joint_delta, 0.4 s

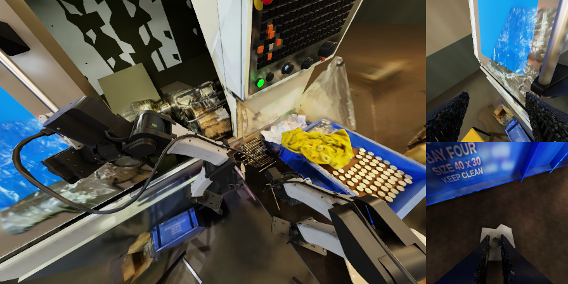R joints 38 79 25 -43 41 100, 178 -232 24, 33 -57 -75, -86 -50 0, 17. L joints 124 56 108 -63 12 24, -93 424 531, -38 91 -19, 88 29 -37, 76. Camera -81 -3 733, 50 36 -79, 36 -91 -18

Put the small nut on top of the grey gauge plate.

R507507494503499515513 L500500500500500500501
